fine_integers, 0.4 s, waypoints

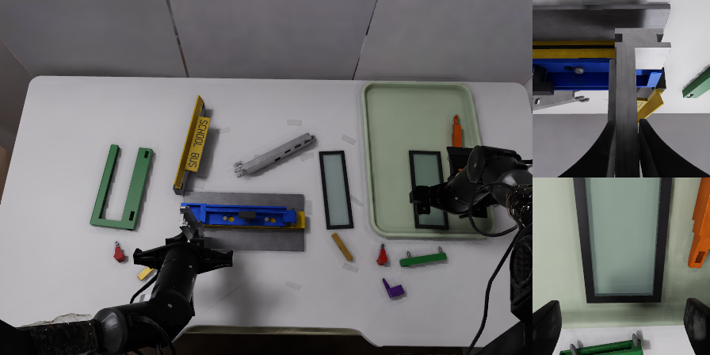R 318 -353 59, 1 1 -100, -3 -100 -1, 81. L 236 133 123, 71 -1 -71, 1 100 -1, 14. Camera 32 2 929, 37 0 -93, 2 -100 1
31829,-35337,5929,-31348,477,-92,8108,23595,13335,12327,85,23588,-138,1394

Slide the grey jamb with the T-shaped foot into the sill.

31791,-35379,5922,-31384,476,-75,8168,24529,13541,12387,-29,23743,-96,0
